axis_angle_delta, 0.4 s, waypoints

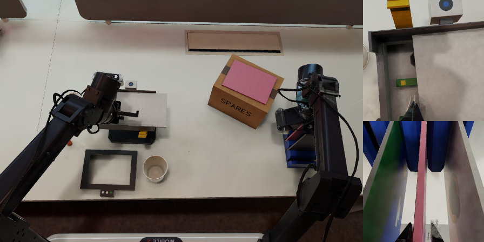R 358 -466 152, -2 -50 -86, 100 -3 -1, 18. L 395 134 169, 47 -7 -88, -13 -99 1, 0. Camera 8 -11 957, 41 -6 -91, -2 -100 6

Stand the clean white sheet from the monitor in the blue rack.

right position: 0.0 3.4 3.7; rotation: 0.26 -0.93 0.26 8.9; gripper: 1.9
left position: 0.0 0.0 0.0
